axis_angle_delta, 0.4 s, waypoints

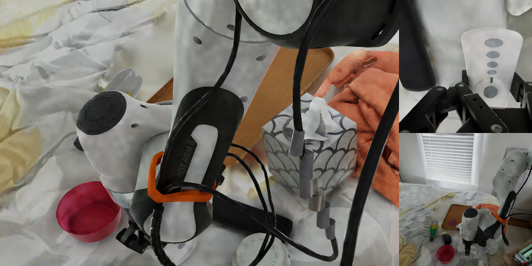R 267 479 32, 0 1 -100, -86 52 0, 51. Camera -122 205 862, 57 23 -79, 13 -97 -18

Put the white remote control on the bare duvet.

position: 0.3 0.2 -1.5; rotation: 0.31 -0.91 -0.28 3.2; gripper: 1.2
